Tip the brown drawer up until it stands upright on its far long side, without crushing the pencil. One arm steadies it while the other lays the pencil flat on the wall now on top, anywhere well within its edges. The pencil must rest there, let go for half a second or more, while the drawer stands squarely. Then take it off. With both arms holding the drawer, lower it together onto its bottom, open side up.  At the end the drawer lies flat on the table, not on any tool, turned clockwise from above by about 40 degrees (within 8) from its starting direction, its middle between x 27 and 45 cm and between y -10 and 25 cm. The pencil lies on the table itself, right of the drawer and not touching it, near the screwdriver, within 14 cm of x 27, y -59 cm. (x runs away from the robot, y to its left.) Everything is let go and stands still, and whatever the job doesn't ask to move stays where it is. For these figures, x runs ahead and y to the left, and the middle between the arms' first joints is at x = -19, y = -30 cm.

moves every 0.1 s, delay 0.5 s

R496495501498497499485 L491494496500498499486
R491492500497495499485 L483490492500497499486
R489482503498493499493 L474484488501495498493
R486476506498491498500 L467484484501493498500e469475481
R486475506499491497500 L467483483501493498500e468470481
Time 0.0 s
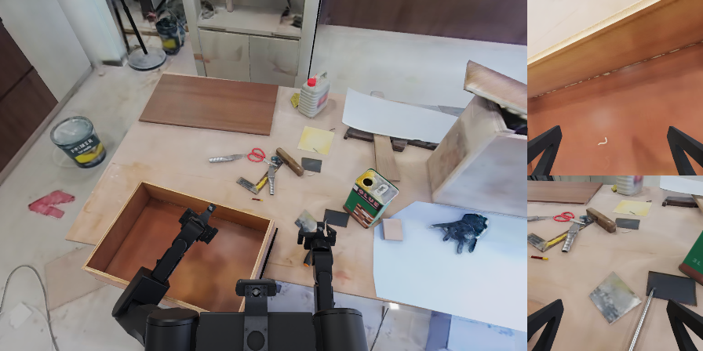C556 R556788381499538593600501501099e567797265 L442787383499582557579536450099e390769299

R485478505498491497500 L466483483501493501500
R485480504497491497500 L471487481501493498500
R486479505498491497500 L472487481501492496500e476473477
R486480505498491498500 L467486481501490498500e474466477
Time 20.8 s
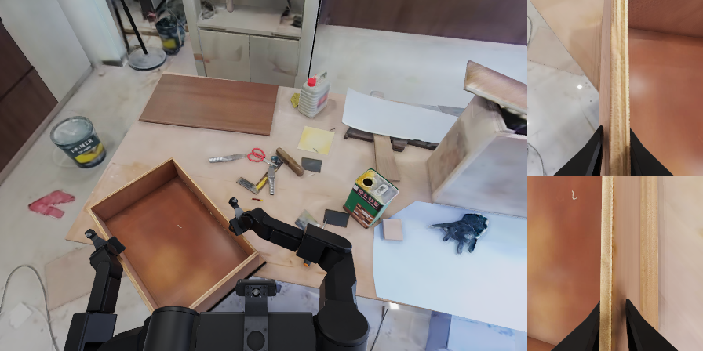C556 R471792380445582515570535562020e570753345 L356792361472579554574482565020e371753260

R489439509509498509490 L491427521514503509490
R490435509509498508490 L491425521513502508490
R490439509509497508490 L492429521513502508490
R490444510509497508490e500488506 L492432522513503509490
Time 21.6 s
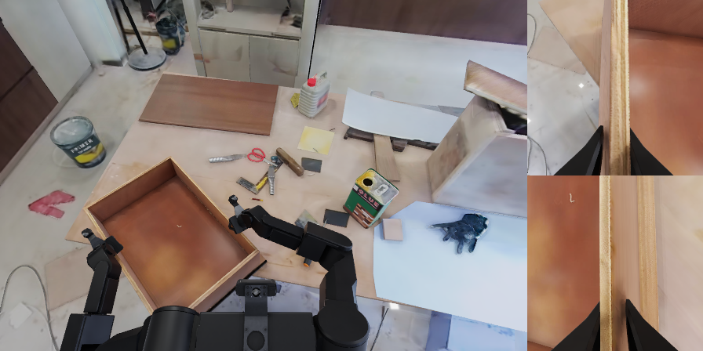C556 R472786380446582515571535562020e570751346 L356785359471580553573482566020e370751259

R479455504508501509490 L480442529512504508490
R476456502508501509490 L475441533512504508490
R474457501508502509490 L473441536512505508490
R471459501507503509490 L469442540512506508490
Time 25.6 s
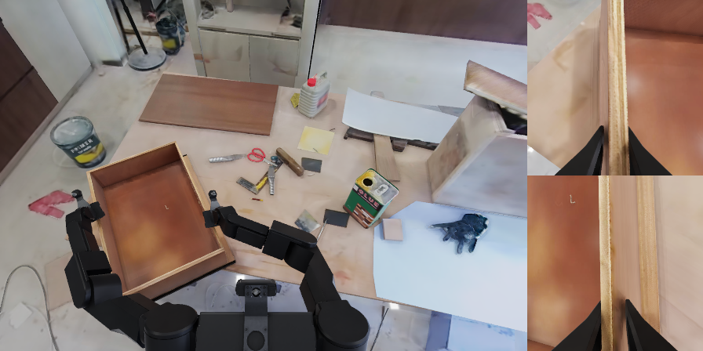C556 R447792389452582530585536539020e540751349 L330791400488580559589482542019e372740303

R499497499 L499496502
R499497500 L498496501
R500498500 L498497501
L498497501
R500501499500500500535 L499498500500499500535
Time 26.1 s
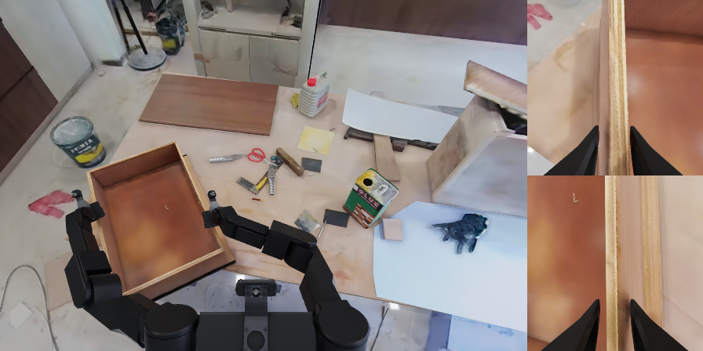C556 R446791389451582529584536540029e540751349 L330791400488580559589482542030e372740303

R500501499500500500535 L499500499500499500535
R500500499500500500522 L500500499500500500522
hold
hold
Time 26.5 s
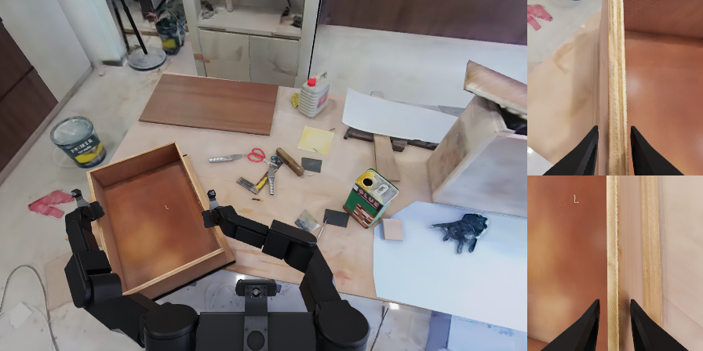C556 R446791389451582529584536541029e540750349 L329790401488579560589482542030e372740304

hold
hold
hold
hold
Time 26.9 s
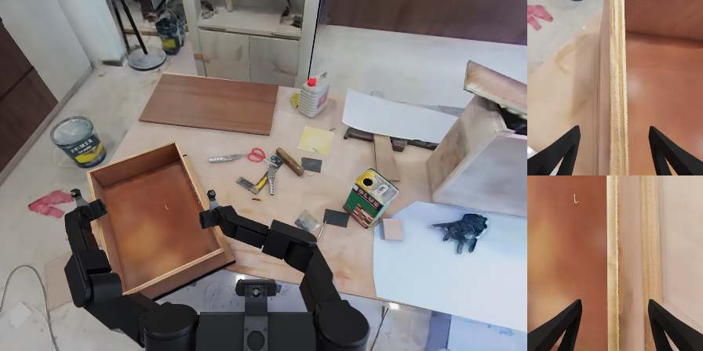C556 R446791389451582529584536541063e540750349 L329790401487579560589482543064e372739304

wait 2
Le495486501
Le491471503
L492499495496501505500e490462506
L489492496499500503500e492459508
L490496496e496460512
L490499496500498502500e499458517
L489494497502497501500e502452522
L483490494502496502500e503450523
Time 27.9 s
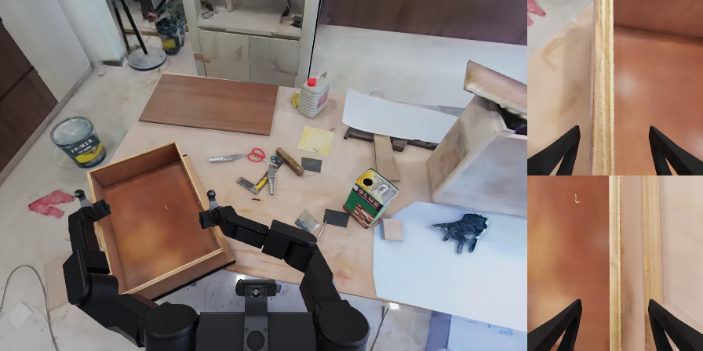C556 R446790389451582529584536541064e540750349 L332792402490579560589479541065e370734305

L481490492502495502500e503456519
L481492492502495502500e503462516
L481492492502494501500e502468513
L479492491502494501500e501474509
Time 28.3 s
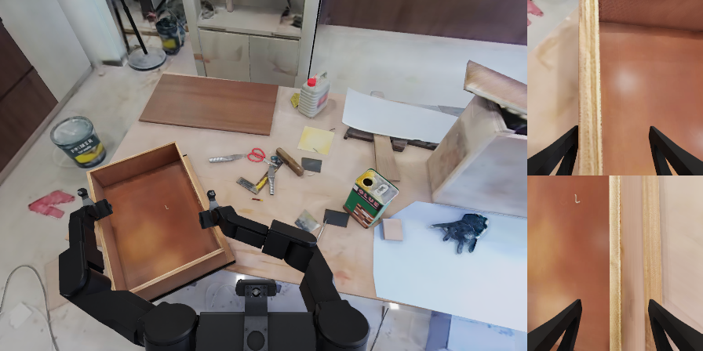C556 R446790389451582529584536541064e540750349 L335793403492581559590481539065e370726309

L479492491502494501500
L479492491503494502500
L481493491503494501500e499487500
L482494490502494500500e499487500
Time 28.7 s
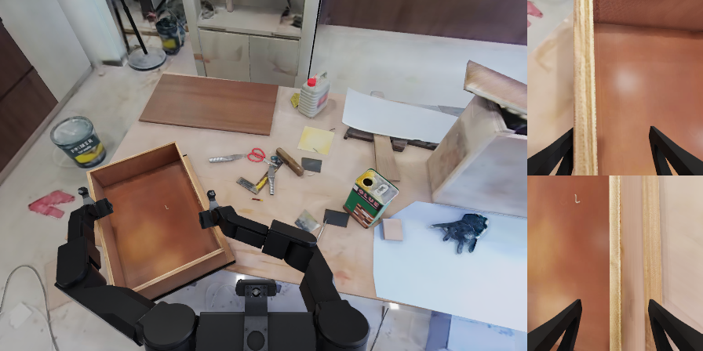C556 R446790389451582529584536541064e540750349 L335792403492581558590481539065e370721312

L481492491502495502500
L482493492503494501500
L482494492503494500500
L486495493502496500500
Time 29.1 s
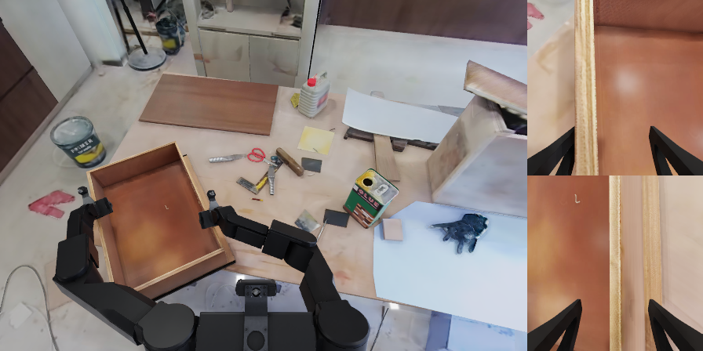C556 R446790389451582529584536541064e540750349 L334792403492580559590481539065e371718314

L492498496
L496499498
L498499499
hold
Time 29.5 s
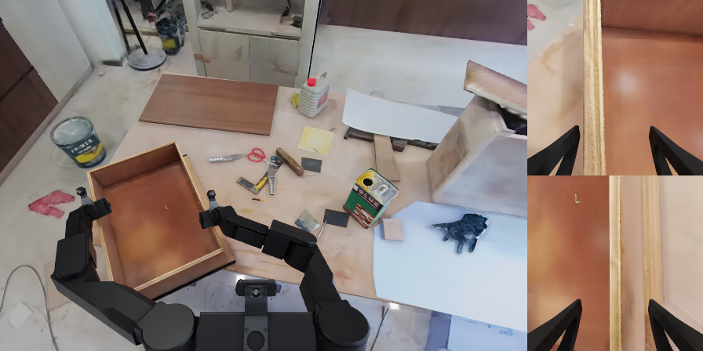C556 R446790389451582529584536541064e540750349 L332791402490580560589481541065e371716314

hold
R502486497501498499500 L499500499500500500495
R504471494501496499500 L500500500500500500495
R503458495503494500500
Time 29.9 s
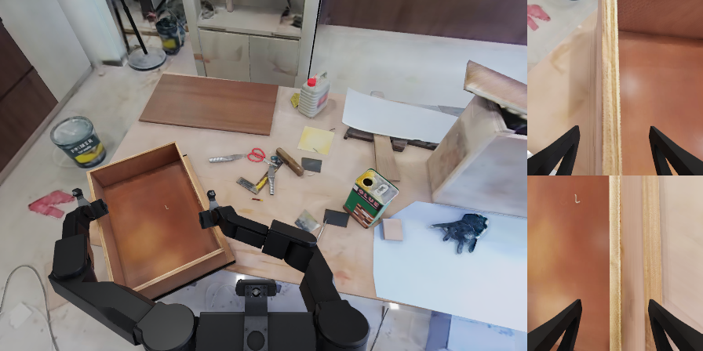C556 R446790389451582529584536541064e540750349 L330790401489579560589481542065e370715313

R505458495506489498500 L501500499499500501500
R503465488507484496500 L501501498
R502477484507482495500 L502501498499500502500
R501484484507482496500 L503502498498500502500
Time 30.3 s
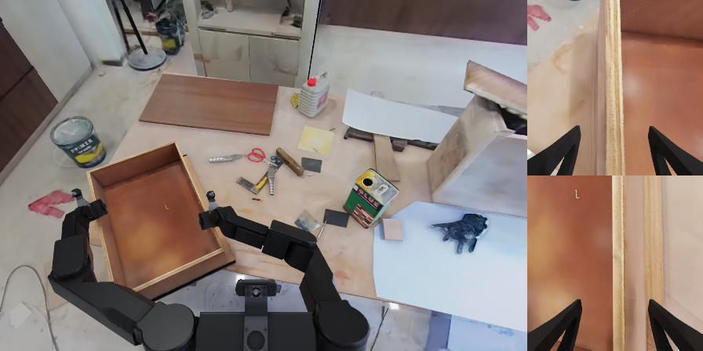C556 R445787385451583526583536543064e540748350 L330790401488579560589481542060e370715313

R502492485506483495500 L505502498498501502500
R502495486506483495500 L504502498498501503500
R500495487506483495500 L503502497498501503500
R502496487506483494500 L503502497498501502500
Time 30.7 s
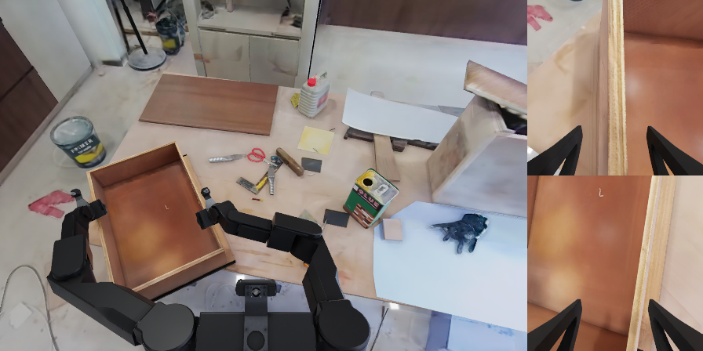C556 R446774381449583523574528562064e544740354 L329790400486579560588482544060e370715313

R502497488506483495500 L504502497498501502500
R502498488507483495500 L503502497498501503500
R503499488507484494500 L504501498498501503500
R503499487506483494500 L504501498498501503500
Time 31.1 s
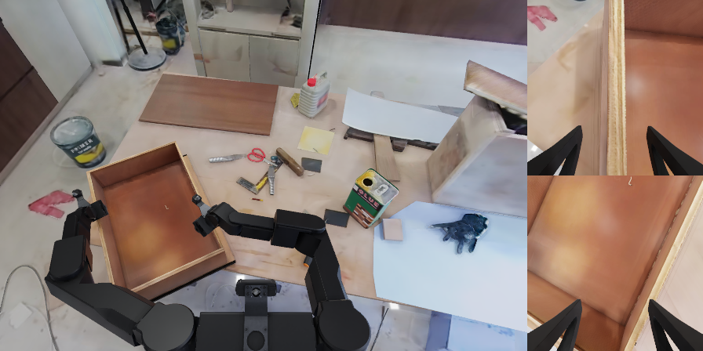C556 R445773374449585517558520579064e545735356 L330791399485580558589485544060e369714312

R502498487506483495500 L504502498498501502500
R502499488507484495500 L503502497498500502500
R501500486507483495500 L502502497498500503500
R500500485507482495500e495492501 L503501497498501503500
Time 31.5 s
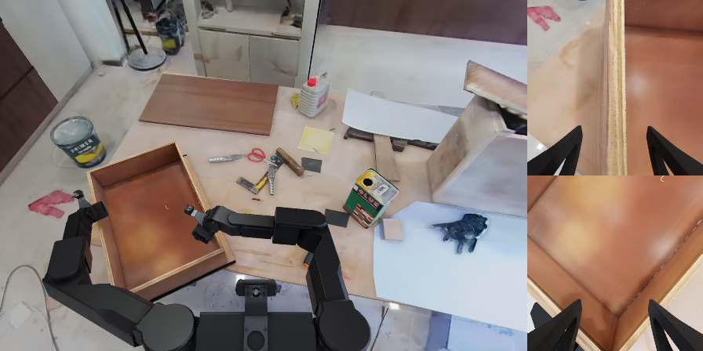C556 R444773365453588509534509594064e545729357 L331791398482581556589489544060e369713311

R500500486507482495500e494492501 L504502498498501503500
R497501482505482496500 L504501498499501502500
R498504483507482495500 L504502498499501502500
R498507485507483495500 L502501497498501503500
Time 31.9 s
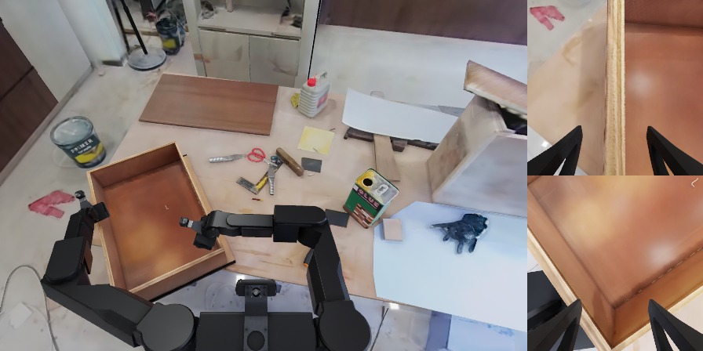C556 R445774359456590505512501599064e544725358 L331791397480581555589491545060e368713310

R497517484506482495500 L502501497498501503500
R496523486506484496500 L503501499
R497518493504491497500 L502501499
R497517499502496498500e493512497 L501501498499501502500
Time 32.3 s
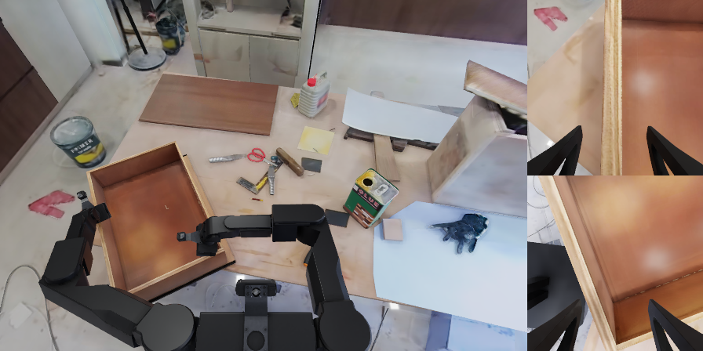C556 R446776351463593501482492598064e542723359 L332792396478581554589494545060e368712309

R497518501502498499500e495516496 L500501498
R495519497499499500500 L501501499
R496516495 L502501500
R497513498500499499500 L502501500499500501500
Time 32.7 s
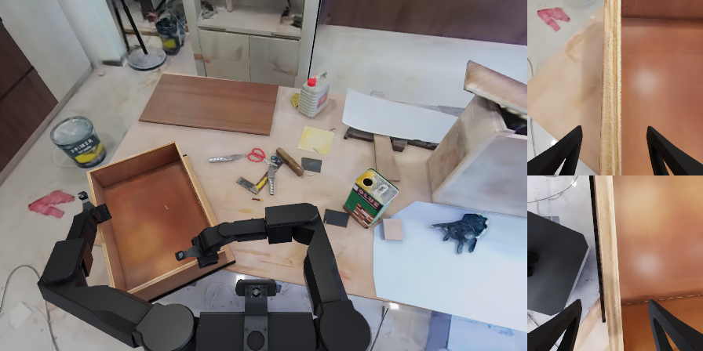C556 R446782345467594499461487591064e537722358 L333792396477582553589496545060e368712309

R497511499
R497511499
R497511499 L501500500
R497511499e498515496
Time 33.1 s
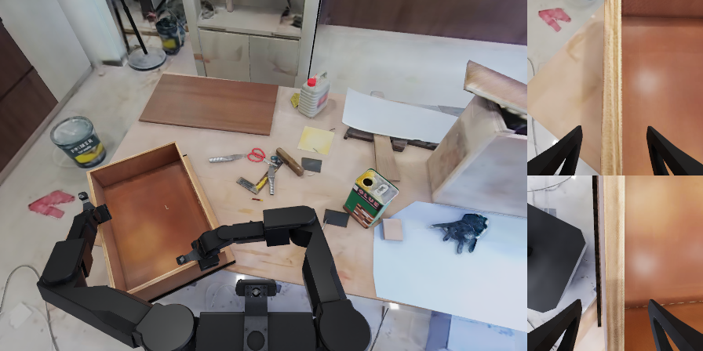C556 R445788345468595501456485589064e536725358 L333792395476581553589498545060e367711308

R497511499e498516496
R495507497498501501496 L500500499499500501494
R495500500 L500500499499500501494
R495497502 L501500500500500500489
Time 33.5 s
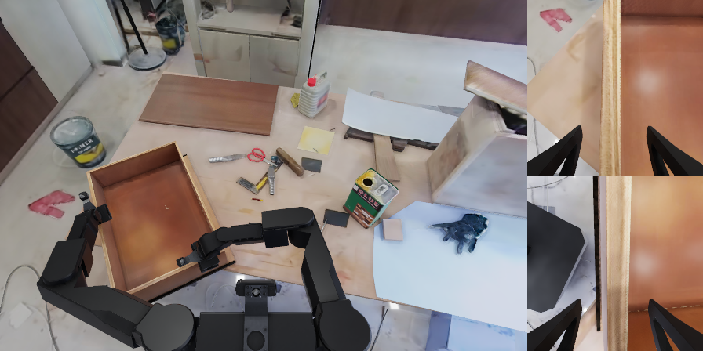C556 R445791345469595501455484588064e535727357 L333792395475582552589498545060e367711308

R495497501 L500500500500500500489
R495497501 L500500500500500500489
R495497501 L499501499500500500492
R496499501
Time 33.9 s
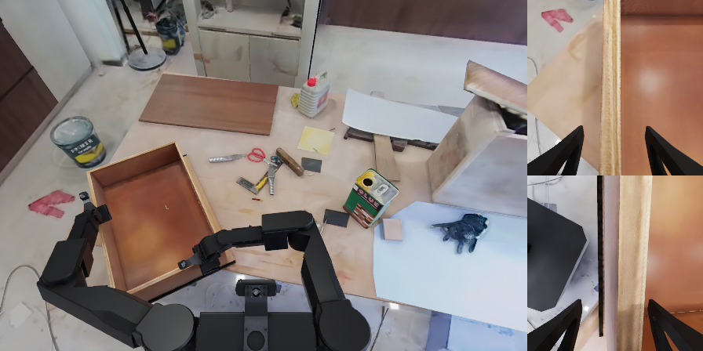C556 R446795344470595501455485588060e535730356 L333792395475582552590499545054e367711308

hold
hold
hold
hold
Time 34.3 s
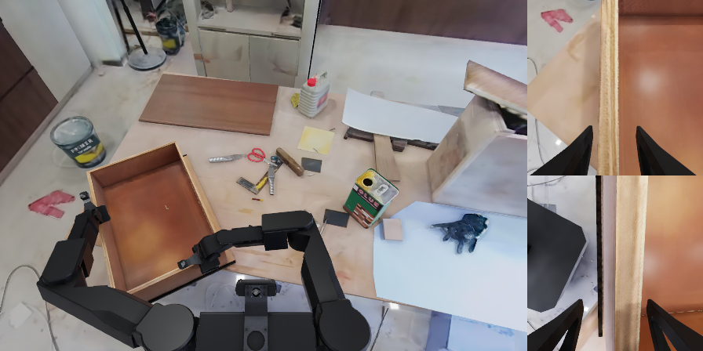C556 R445794344470595501455485588060e535730356 L333792395475582552590499544039e367711308

L499500500500500500494
L500500500500500500494
L500500500500500500489
L500500500500500500489
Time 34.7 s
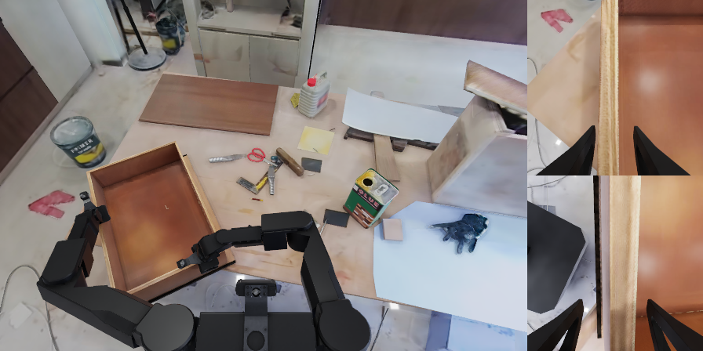C556 R445794344469595501456485588060e534730356 L333792395475582552590499544035e367711308

L499500500500500500489
L501500501500500500491
L503500502500500500492
L503500502500500500493
L503500502500501499495
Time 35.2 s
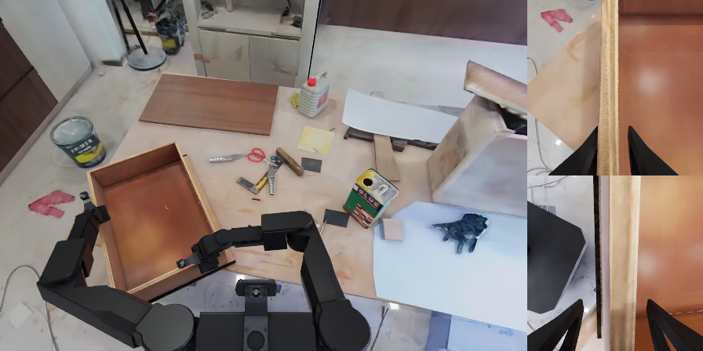C556 R444794344469595501456485588060e534730356 L333792395475582552589500545022e367711308

L503501502500501499495
L501500501500500500504
L502500501
hold
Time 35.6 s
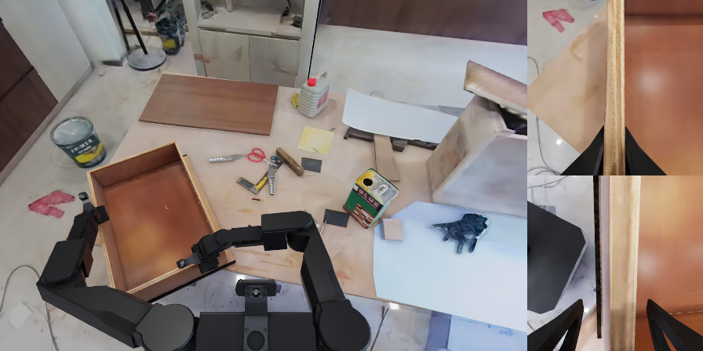C556 R444794344469595501456485588060e534730356 L332792394474582552589500545014e367711308

L502500501
hold
hold
R501500500500500500489
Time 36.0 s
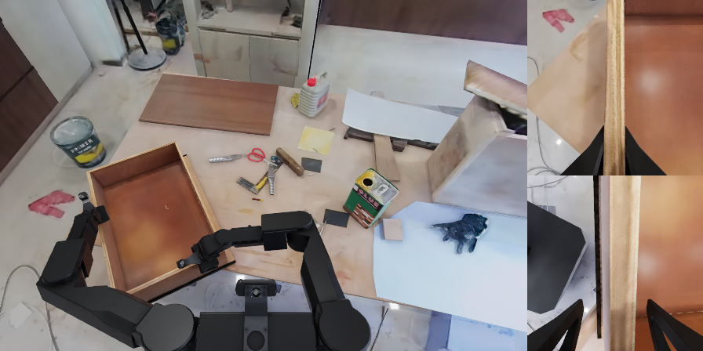C556 R444794344469595501456485588060e534730356 L332792394474582552589500545014e367711308

R502500500500499500489
R502500500500499500460
R502500501501500500460
R502500502501500500465
R503500500500500499479
R503501501500500499479
R502501500500500499479
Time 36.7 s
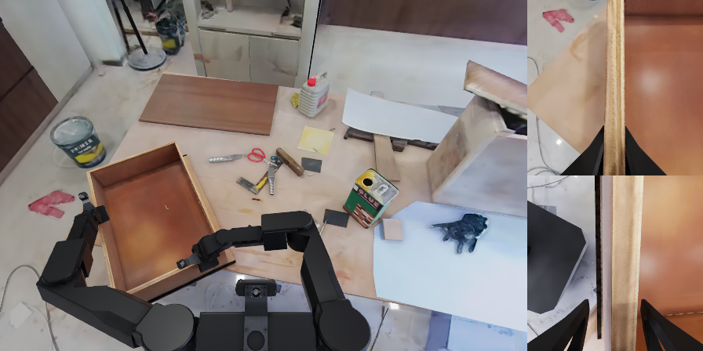C556 R444794344469595500455485588035e534730356 L332792394474582552589500545014e367711308

hold
hold
R502500501
R502501501
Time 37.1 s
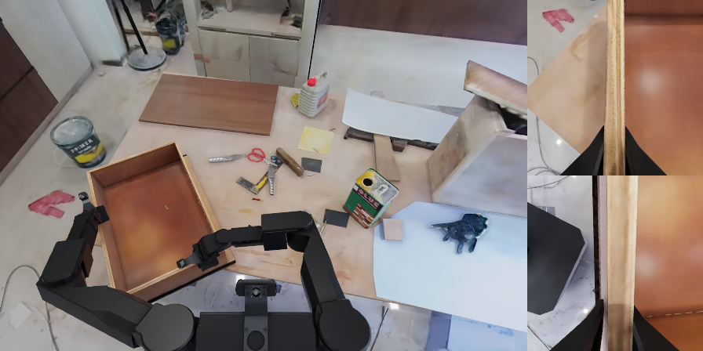C556 R444794345469595501456485588021e534730356 L332792394474582552589500545014e367711308

R502500501
R503500500
R503500501
R502500501
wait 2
R502500501
R502501501
hold
R501500500 L500497502501500500500
L499494504502500500500
R500499501500500501490 L497486508504499501500
L496478512506499501500
R501498500499500502490 L499470515507500502500
R502496501498500503490 L499462518507500503500
R504493502497500506490 L503452520506500504500
R505490504496500509490e522508501 L506443522506500507500
R506487505495501511490e527510500 L510438523506501508500
R506485505494501513490 L512437524505501508500
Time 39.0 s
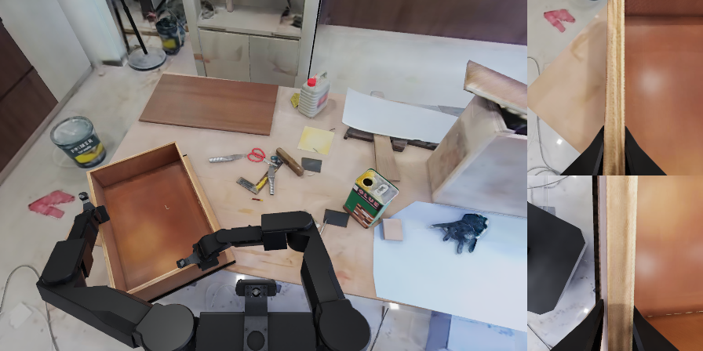C556 R444794345469595500455485588021e535730356 L332792394473582551589502546014e367710308

R504487503495501511490 L510445522506501506500
R504487503494501511490 L512446522506501507500
R504485503492500512490 L514445521504501508500
R503485504492501511490 L514448522505502507500
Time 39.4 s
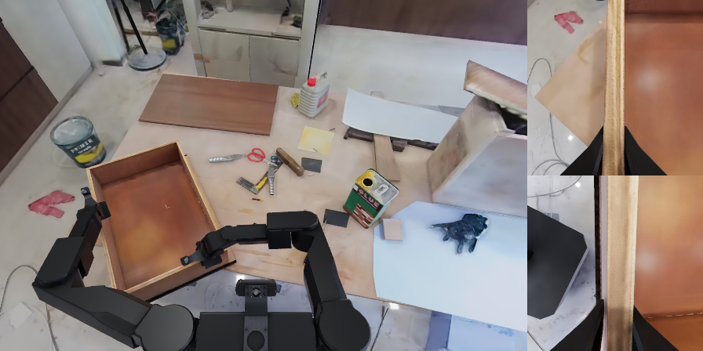C556 R447792346462592495455486588021e541731357 L335783395466582546588511546015e367707307

R503485505493501510490 L513449523505501507500
R504485506492500511490 L516446524503501509500
R503485507493501510490 L517447526505501508500
R504487509493502509490 L518446527506502507500
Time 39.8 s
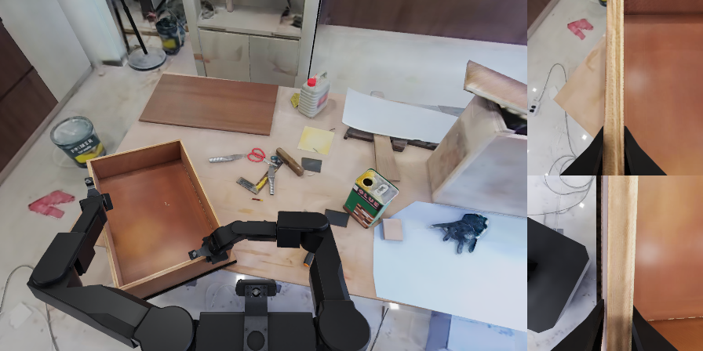C556 R450788347451586487456488589020e549733357 L340771397459580543587522544015e367702307

R506488508493501509490 L520445527505502509500
R506488510493502508490 L521445528506502508500
R507490509494502507490 L523445529506502508500
R508491510494501507490 L526443529505502509500
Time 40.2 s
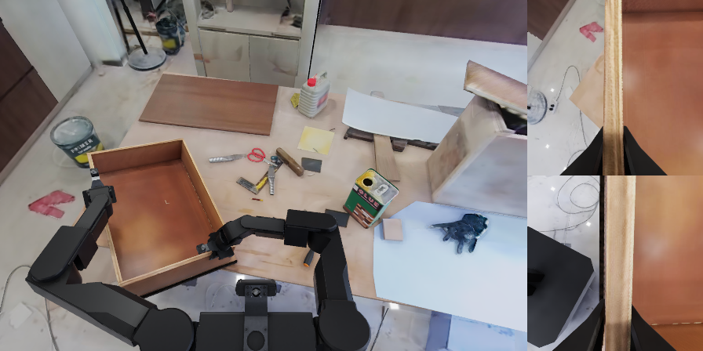C556 R453786348444581480455491589018e555734356 L344762399452579539585530543015e368698309

R508492511494501507490 L526443530506503508500
R508494511494501507490 L528444531506504508500
R510495511494501507490 L531443531506504510500
R509495510494501506490 L530445531506504509500
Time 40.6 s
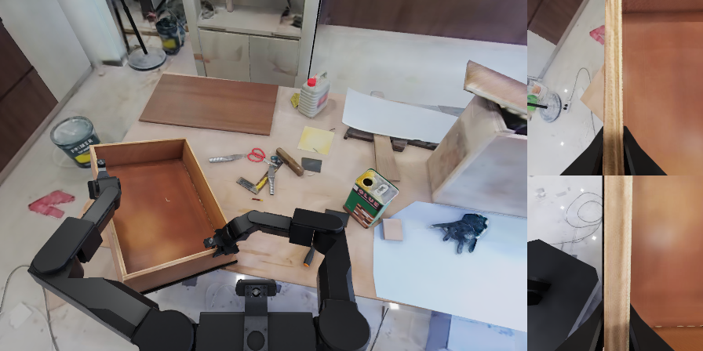C556 R456784349438574472455496589017e560735355 L350753401445576534582540541015e371694313

R509496509494501505490 L533446531506504509500
R510497510494500506490 L536445532505504510500
R509498509494500506490 L535447532505504509500
R509498509495501506490 L537448532505505508500
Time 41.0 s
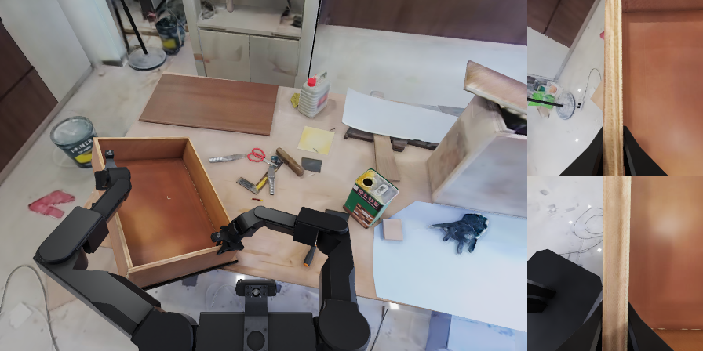C556 R461782351433564464453500588016e565736355 L358743405437572529577551539015e376689319

R510500509495502507490 L539449532504504509500
R509499508495502507490e509514493 L537451531505504509500
R509500508495503507490 L539453531504505509500
R510501509494503508490 L541454530503505510500
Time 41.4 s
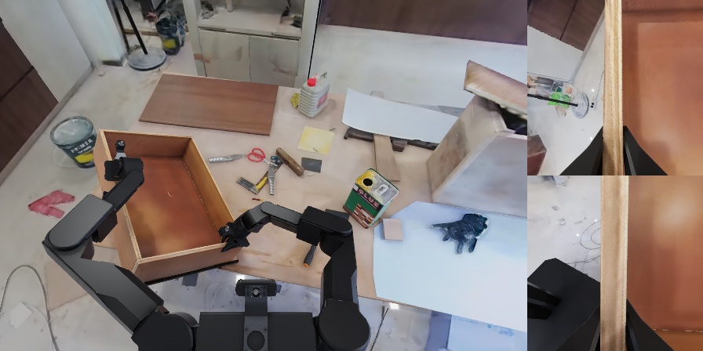C556 R465781353429557458450503587017e568737353 L366734409431567526572559536015e382684326

R509501508494502507490 L539457529503505509500
R509502508495502507490 L540460529503505508500
R511504509495503507490 L543461529502504509500
R509503508495503507490 L542463528503504508500
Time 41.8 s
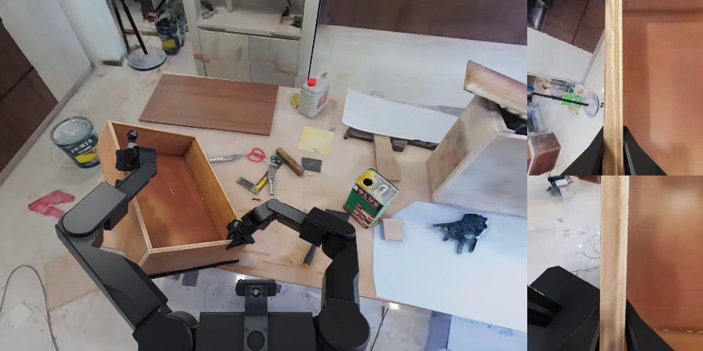C556 R468780355426550455450503586017e570739352 L373728413426563523567566534015e390679332

R508503507495502506490 L542465527505505504500
R510503508495502506490 L545466527506505501500
R510504508495502506490 L547467527506504499500
R512505507494502507490e504505496 L552468527506504498500
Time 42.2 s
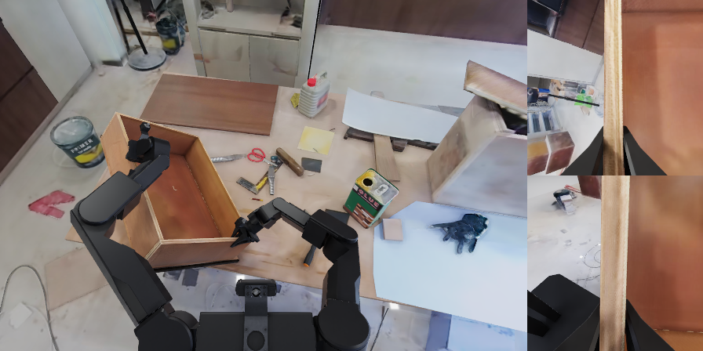C556 R473779357422540452449503586017e573743350 L383722418421557521561573530015e399676338

R512505507494502508490e504502497 L553470527506504497500
R511504506495502507490 L549474524506503497504
R511505507495502506490 L548477523506502497500
R513506507495502507490 L552479524505502497504
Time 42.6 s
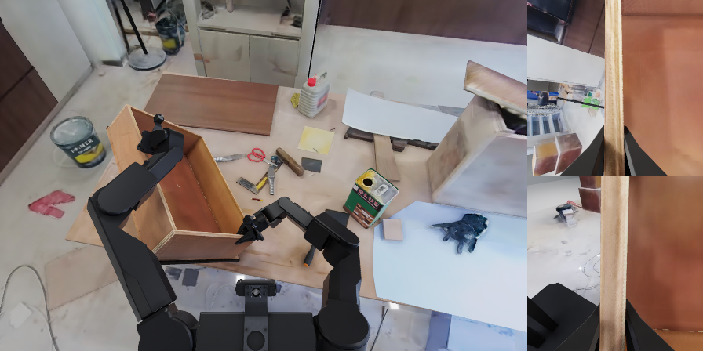C556 R477779360418529451450502586017e575747347 L394716425419555522559576528015e411673344

R511506506495503506490e505495501 L548482522504503497500
R514509508496504505490e508491502 L546485521505502498504
R520515508497503503490 L548487522504501497500
R516513507498503501490 L541489518504501496504
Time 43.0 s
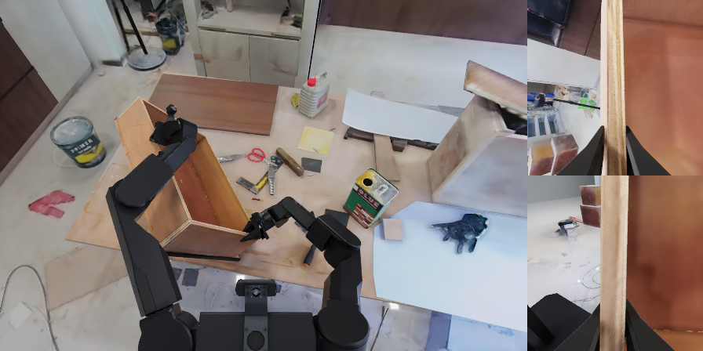C556 R482780363415518451450501587017e577748346 L406712432421557523561574529019e423672349

R516513508498503502490 L541490517504501497500
R518511509497503505490e503493502 L541492518503501497505
R517511509496503504490e502491504 L541490514504501498536
R515512505497501502490 L533486508505501498536
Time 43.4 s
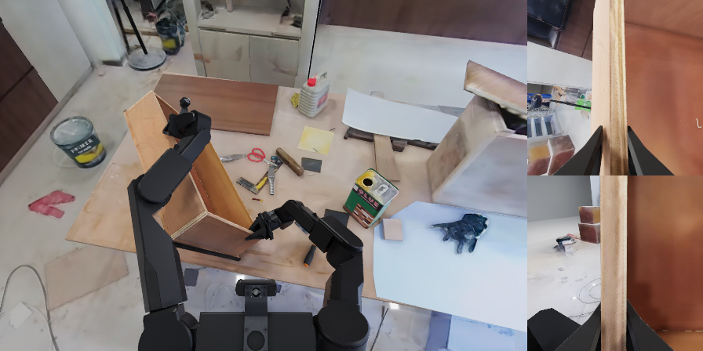C556 R487781365412504453453501588016e578748345 L419709438422558524562572529022e436673352

R512510504499500501490 L518490501504500497532
R512510504499500501490 L510494499506498495512
R512510504499500501490 L515496498507499494513
R512510504499500500490 L520498498506501493510
